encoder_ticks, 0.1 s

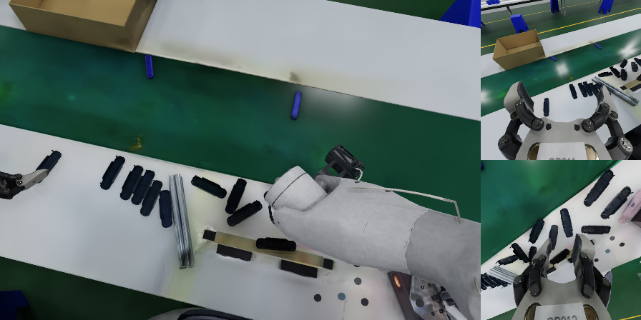R joints 36 -79 -50 -108 140 47 -35, 418 -120 109, 33 -21 -92, -55 -83 -1, 40. L joints 108 -73 -145 -119 18 -50 -66, 357 440 249, 89 -37 -26, -39 -92 -1, 126. Camera 135 -21 975, 37 9 -92, 23 -97 0
2456,1150,1480,818,3636,2577,1644,40,3282,1222,394,696,2249,1479,1298,126

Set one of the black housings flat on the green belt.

2413,1107,1475,894,3731,2563,1642,39,3282,1222,394,696,2249,1479,1298,126
